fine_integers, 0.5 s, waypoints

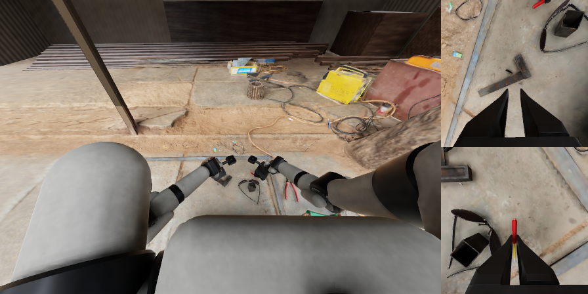R 545 -159 33, 22 31 -92, 80 -61 -1, 7. L 502 67 118, 34 -20 -92, -86 -46 -22, 22. Base. Camera 63 58 776, 70 1 -72, 1 -100 0
54495,-15871,3332,-26121,-12912,-5098,742,50184,6664,11813,-26038,16245,-6255,2176,0,0,0

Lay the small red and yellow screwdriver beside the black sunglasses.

55137,-15128,2255,-26052,-12983,-5172,1956,50189,6643,11831,-26034,16248,-6275,2214,0,0,-6
